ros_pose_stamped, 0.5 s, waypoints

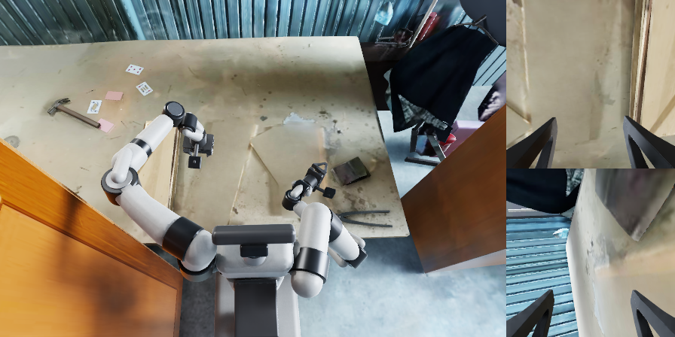R 421 -304 98, 69 -65 -32, -25 20 -95, 67. L 415 194 283, 1 12 -99, 8 99 12, 57. Camera -184 -4 1292, 46 0 -89, -3 -100 -2
right_pose: {position: {x: 0.4207, y: -0.3038, z: 0.0985}, orientation: {x: -0.333, y: 0.740, z: -0.539, w: 0.227}}
right_gripper: {position: 0.0667}
left_pose: {position: {x: 0.4153, y: 0.1941, z: 0.2827}, orientation: {x: 0.042, y: 0.997, z: 0.058, w: 0.002}}
left_gripper: {position: 0.0569}

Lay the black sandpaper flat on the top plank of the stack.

right_pose: {position: {x: 0.4175, y: -0.3651, z: 0.0858}, orientation: {x: -0.152, y: 0.796, z: -0.576, w: 0.107}}
right_gripper: {position: 0.0620}
left_pose: {position: {x: 0.4153, y: 0.1943, z: 0.2825}, orientation: {x: 0.041, y: 0.997, z: 0.058, w: 0.002}}
left_gripper: {position: 0.0560}
